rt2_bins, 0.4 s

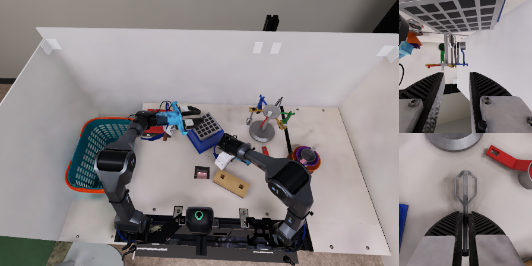R 327 -135 191, 27 -34 -90, -74 -67 3, 7. L 432 56 328, 34 -88 -33, 93 36 2, 33. Camera -89 29 1077, 50 3 -86, 4 -100 -1

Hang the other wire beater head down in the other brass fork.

0 128 128 128 128 128 128 255 128 128 128 128 128 128 164
